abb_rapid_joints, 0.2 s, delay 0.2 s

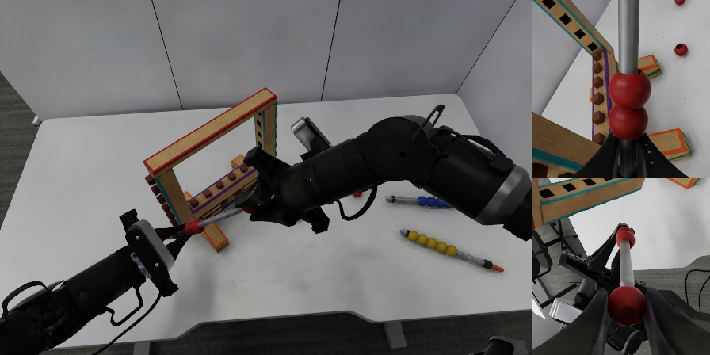R joints 43 84 -74 33 52 55, 219 22 290, 12 70 -70, -38 -62 -69, 23. L joints -18 62 -14 50 -21 0, 241 148 166, 67 -56 -48, -73 -41 -54, 10. Camera -3 8 704, 54 -2 -84, -5 -100 -1
T_ROB_R: MoveAbsJ [43.5,84.1,-74.0,32.7,51.8,54.6], vmax, fine, tool0;
T_ROB_R: g_MoveTo 22.8;
T_ROB_L: MoveAbsJ [-17.8,62.1,-13.7,49.7,-20.7,0.1], vmax, fine, tool0;
T_ROB_L: g_MoveTo 9.8;

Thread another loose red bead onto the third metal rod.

T_ROB_R: MoveAbsJ [44.1,85.5,-73.9,32.7,50.3,54.8], vmax, fine, tool0;
T_ROB_R: g_MoveTo 0.0;
T_ROB_L: g_MoveTo 0.0;
